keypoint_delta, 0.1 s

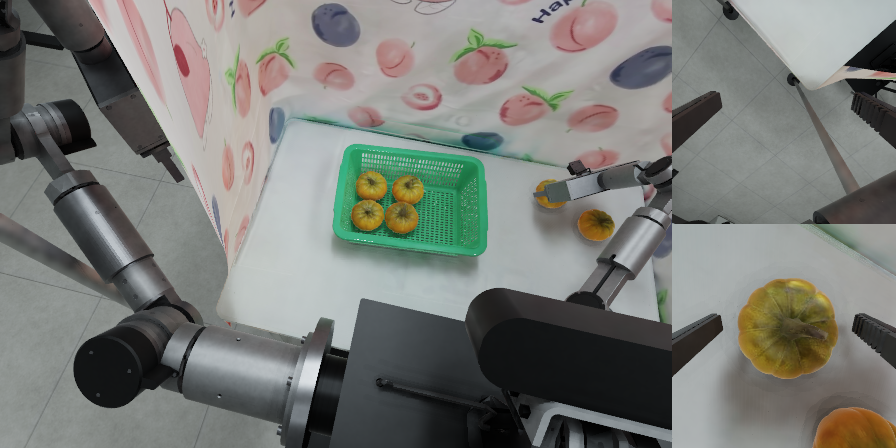R 549 835 507, -2 90 43, 96 -10 26, 92. L -253 469 349, 4 100 0, 54 -2 -84, 92. Camera 890, 0 90 44, 100 0 0

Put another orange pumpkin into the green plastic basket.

R501510500500501499500501498 L500500500500500500500500500
